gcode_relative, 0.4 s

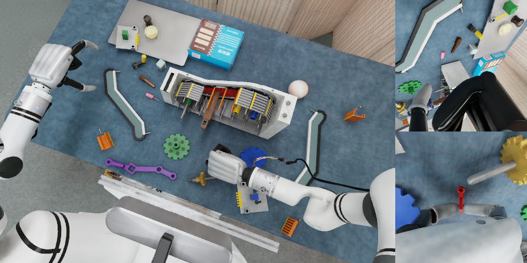R 259 -47 19, 41 11 -90, -24 97 0, 7, tips 4 102 114, -7 113 142, -14 81 85, -30 80 74, -46 82 66. L 346 371 188, 45 -56 -69, 88 16 45, 95, tips 12 70 143, 24 157 146, 22 86 74, 40 82 70, 57 84 62. Camera 138 -5 751, 24 8 -97, 33 -94 1

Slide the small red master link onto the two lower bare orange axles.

T1 G91 G1 X0.4 Y-0.5 Z0.0 A0.1 B-0.3 C-0.2 S0.0
T1 M100 (thumb) 0.3 0.8 -2.4
T1 M100 (index) 0.1 -2.3 -1.1
